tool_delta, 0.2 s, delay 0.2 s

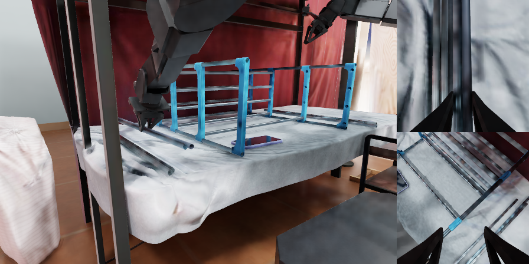R 489 -156 1115, -57 82 8, 14 0 99, 53. L -161 144 697, -29 86 41, 83 1 56, 23. Camera 210, 0 22 97, 100 1 0

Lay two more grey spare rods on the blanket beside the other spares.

R500500500500500500501 L510501495499503499477
